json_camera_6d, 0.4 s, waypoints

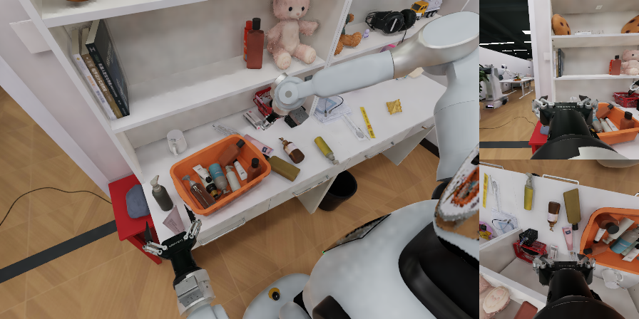R 133 -161 946, -7 12 99, -74 66 -14, 95. L -199 143 601, -47 -66 58, 88 -36 30, 102. Camera 895, 0 -61 -79
{"right": {"position": [0.133, -0.161, 0.946], "rotation": [0.671, 0.740, -0.043, -0.738, 0.661, -0.138], "gripper": 0.095}, "left": {"position": [-0.199, 0.143, 0.601], "rotation": [-0.016, -0.655, -0.755, 0.882, -0.365, 0.298], "gripper": 0.102}}

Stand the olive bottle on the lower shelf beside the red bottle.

{"right": {"position": [0.206, -0.021, 1.015], "rotation": [0.807, 0.497, -0.319, -0.591, 0.668, -0.453], "gripper": 0.096}, "left": {"position": [-0.199, 0.143, 0.601], "rotation": [-0.016, -0.655, -0.755, 0.882, -0.365, 0.298], "gripper": 0.102}}
